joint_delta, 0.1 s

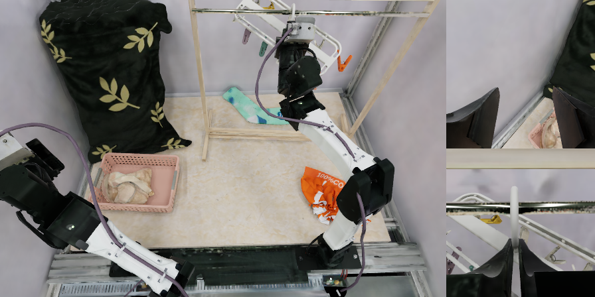R joints 25 96 94 33 28 -16, 492 -174 514, 88 -11 46, -12 -99 0, 6. L joints 61 39 74 -35 20 1, 150 471 428, 75 66 0, 66 -75 0, 62. Camera -184 18 932, 56 0 -83, -3 -100 -2

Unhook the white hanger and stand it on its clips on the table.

R480575457795419438494 L500500500500500500501
